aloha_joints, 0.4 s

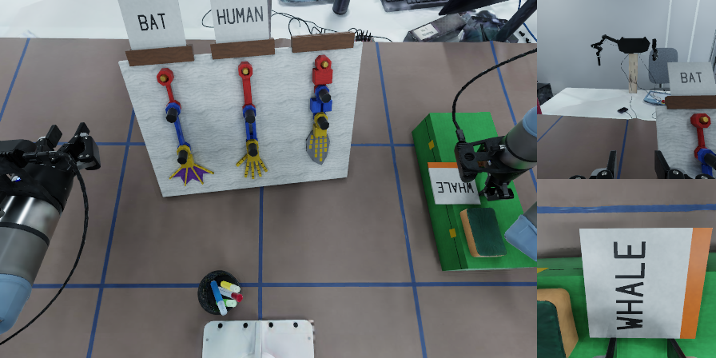R joints 52 -90 112 -92 113 -46, 437 -554 116, -1 -26 -96, 100 -2 0, 56. L joints -16 -88 -135 -99 -32 -82, 462 326 331, 92 10 -37, 11 -99 0, 44. Camera 199 -14 797, 34 -2 -94, -1 -100 2
[-0.277, -1.534, -2.364, -1.721, -0.563, -1.432, 0.50, 0.901, -1.578, 1.949, -1.605, 1.974, -0.810, 0.64]

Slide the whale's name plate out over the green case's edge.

[-0.277, -1.534, -2.364, -1.721, -0.563, -1.432, 0.50, 0.925, -1.584, 1.983, -1.643, 1.982, -0.836, 0.63]
